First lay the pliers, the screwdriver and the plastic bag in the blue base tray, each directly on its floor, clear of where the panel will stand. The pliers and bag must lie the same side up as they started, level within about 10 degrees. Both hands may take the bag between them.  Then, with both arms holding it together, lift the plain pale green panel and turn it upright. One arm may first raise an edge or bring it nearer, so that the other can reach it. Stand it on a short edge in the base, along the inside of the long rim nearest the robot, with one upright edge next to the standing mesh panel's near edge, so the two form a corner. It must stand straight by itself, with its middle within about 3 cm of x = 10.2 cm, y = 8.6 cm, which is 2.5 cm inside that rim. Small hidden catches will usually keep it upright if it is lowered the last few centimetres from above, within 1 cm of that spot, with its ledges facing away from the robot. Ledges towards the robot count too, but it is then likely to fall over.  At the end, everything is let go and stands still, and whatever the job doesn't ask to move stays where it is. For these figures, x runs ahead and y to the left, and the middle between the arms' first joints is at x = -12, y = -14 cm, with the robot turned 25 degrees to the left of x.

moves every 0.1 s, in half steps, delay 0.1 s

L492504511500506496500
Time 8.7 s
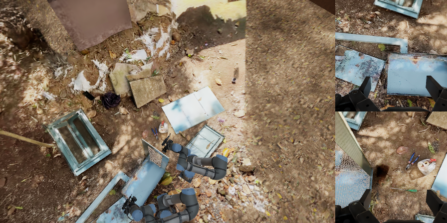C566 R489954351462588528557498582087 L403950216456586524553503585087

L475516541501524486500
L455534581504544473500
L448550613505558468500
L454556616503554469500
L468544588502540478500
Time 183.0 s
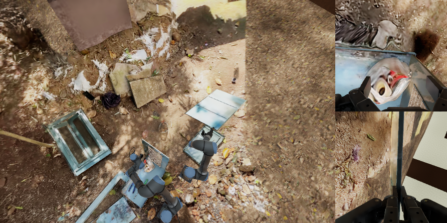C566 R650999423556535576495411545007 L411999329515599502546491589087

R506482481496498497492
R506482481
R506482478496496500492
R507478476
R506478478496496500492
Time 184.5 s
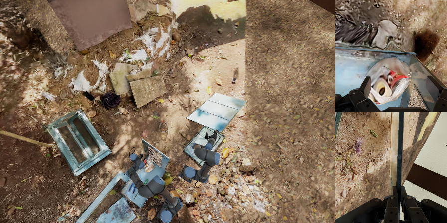C566 R655999409551539577489414551007 L411999329515599502546491589087

R505480477
R506482481496498497492
R504482482496498500492
R507480480
R505478477497496499492
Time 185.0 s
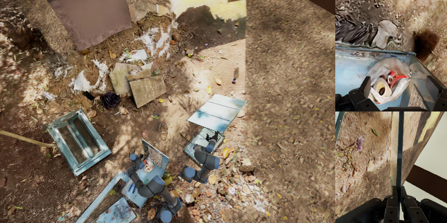C566 R657999404550541576487416553007 L411999329515599502546491589087

R505480477497496499492
R505480477496496497492
R506478478496496500492
R508478477496496497492
R506482481
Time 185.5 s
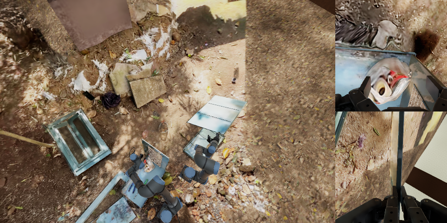C566 R658999399549542577485417554007 L411999329515599502546491589087

R506482481497498499492
R505482479496496500492
R506478478496496500492
R507476480496496497492
R507476480
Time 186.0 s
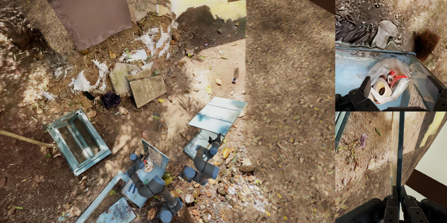C566 R660994394547544577483419556007 L411999329515599502546491589087

R506476478496496497492
R506478478
R506480481
R507482483497496499492
R507478483
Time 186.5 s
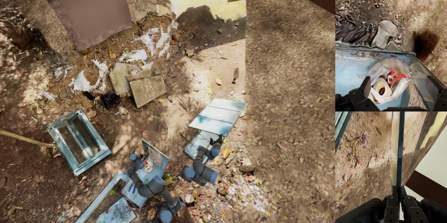C566 R662990389546545577481421558007 L411999329515599502546491589087

R507476480496496497492
R506476478497496499492
R506476478
R506476478497496499492
R506476478496496497492
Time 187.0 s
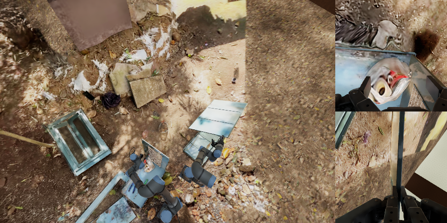C566 R663984384544546577479422559007 L411999329515599502546491589087

R507480483
R502490492
hold
hold
hold
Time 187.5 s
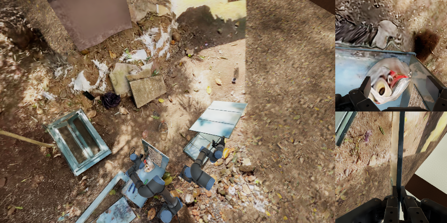C566 R664982382544547577477423560007 L411999329515599502546491589087

L482458526507498508500
L442338586522494529500
L403154657547486557500
L428214623538488545500
L449104619554482553500
L479256562532488530500
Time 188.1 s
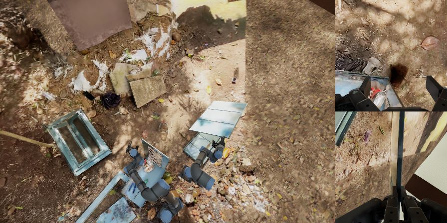C566 R664982382544547577477423560007 L398999351486596525542483589087

L486298549527492524500
L510212531540488531500
L510222531539490529500
L510270522533490523500
L541198491544488526500
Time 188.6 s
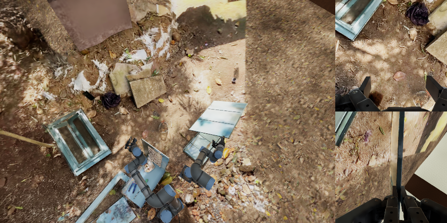C566 R664982382544547577477423560007 L397961361463579548541468585087

L539226488540490524500
L534276488534492520500
L558246455540492519500
L554268457536492517500
L592160414555490525500
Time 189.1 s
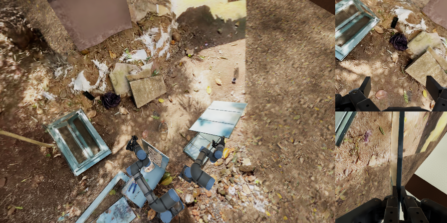C566 R664982382544547577477423560007 L409895354446551567542447574087

L566290430535494515500
L558322439530494513500
L516456482508498502500
hold
hold
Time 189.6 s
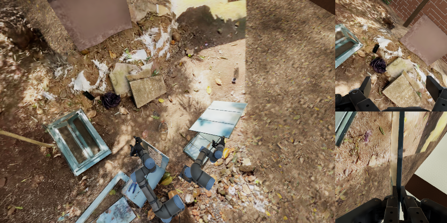C566 R664982382544547577477423560007 L417869345441536572543439566087

hold
hold
L517492511502502499500
L568474538511508499500
L645446574524516494500
L723422595535526490500
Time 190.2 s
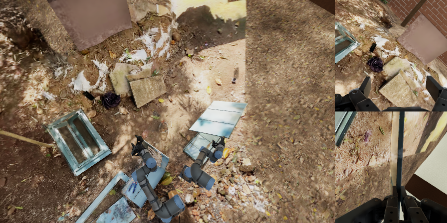C566 R664982382544547577477423560007 L428865351445532577545435560087

L785402597543532483500
L699434560530524488500
L723432545532526483500
L765422527536532478500
L741428521532528480500
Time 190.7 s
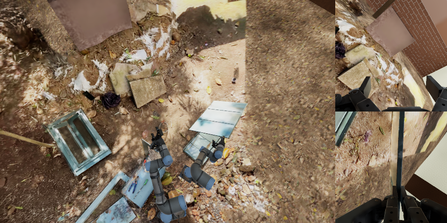C566 R664982382544547577477423560007 L476849365464516592546418533087

L728436497529528478500
L737434476529530473500
L712442476525528475500
L670454465520524478500
L641464462515520481500
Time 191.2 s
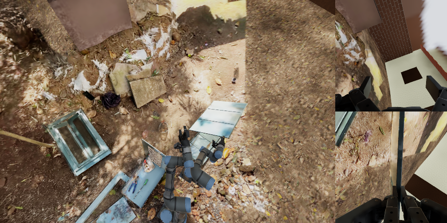C566 R664982382544547577477423560007 L528834363487498599533406503087

L646462459516522482500
L563484482507508492500
L516496496
hold
hold
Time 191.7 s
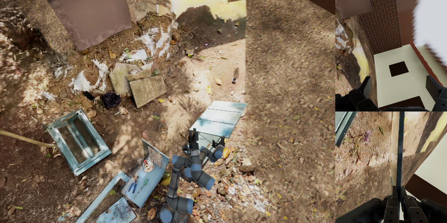C566 R664982382544547577477423560007 L548829358496492600525403493087

hold
L511538533496502497500
L537642614484508491500
L572798711466514480500
L555744668473512483500
L564836684465512478500
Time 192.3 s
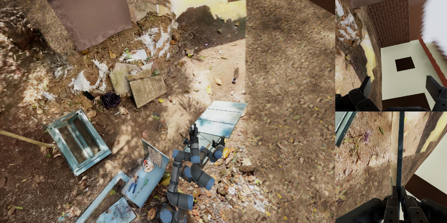C566 R664982382544547577477423560007 L557868385502507600516401507087

L536708603479506486500
L560908661456510474500
L532736580475504484500
L525690562480504488500
L526754552473502483500
